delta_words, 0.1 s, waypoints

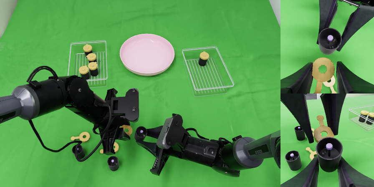R 5 595 278, -85 34 39, 40 -7 92, 27. L -36 572 286, 47 88 8, 1 8 -100, 32. Camera 688, 0 82 57, 100 0 0

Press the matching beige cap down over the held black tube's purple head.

R left 10 down 4 near 12 tipnear 1 ccw 2 tipright 1 close 14 L right 20 up 31 near 25 tipnear 1 cw 15 tipright 6 close 13
